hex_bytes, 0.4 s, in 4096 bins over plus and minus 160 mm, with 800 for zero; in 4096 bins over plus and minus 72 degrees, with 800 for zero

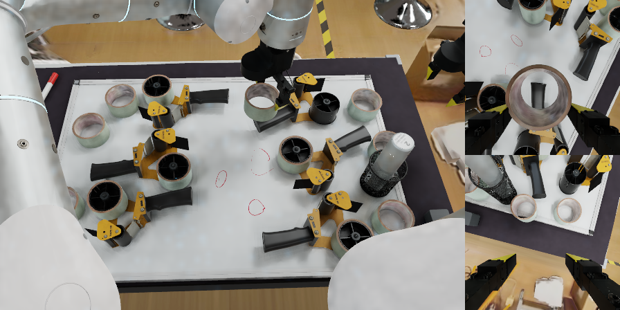R 517 730 623, -9 100 -1, -28 -2 96, 86. L 91 739 616, -3 100 -2, -48 0 88, 85. Camera 894, 0 86 51, 100 0 0

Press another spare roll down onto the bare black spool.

8047FF80380080080000121F6B785D80C81482E72D
